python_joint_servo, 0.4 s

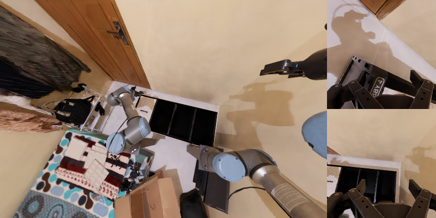R joints -73 -54 -111 -77 82 15, 374 -362 1275, 49 1 -87, -1 -100 -1, 88. L joints -47 -197 -46 -26 60 17, 679 576 313, 35 -36 -87, 35 -81 48, 88. Camera 71 -20 1598, 31 15 -94, 18 -98 -10
right.servo_j([-1.269, -0.942, -1.942, -1.338, 1.433, 0.262])
right.gripper.move(0.088)
left.servo_j([-0.813, -3.437, -0.811, -0.456, 1.051, 0.290])
left.gripper.move(0.088)

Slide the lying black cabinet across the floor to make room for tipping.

left.servo_j([-0.828, -3.452, -0.769, -0.483, 1.047, 0.287])
